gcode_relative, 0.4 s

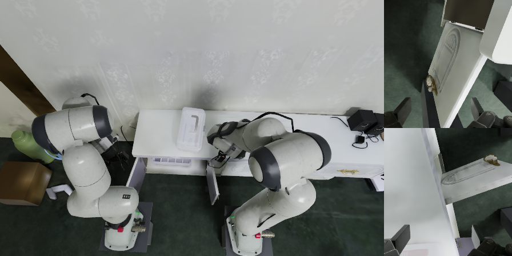R 354 -169 406, 3 27 -96, -98 19 2, 88. L 278 389 325, -23 -33 -92, 22 -93 28, 88. Camera -177 -12 1565, 51 0 -86, 4 -100 3

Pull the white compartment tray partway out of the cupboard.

T1 G91 G1 X60.8 Y17.9 Z0.2 A-1.1 B-5.2 C-1.1 S87.8
T2 G91 G1 X40.6 Y-57.0 Z48.1 A10.9 B-10.7 C-26.7 S87.4
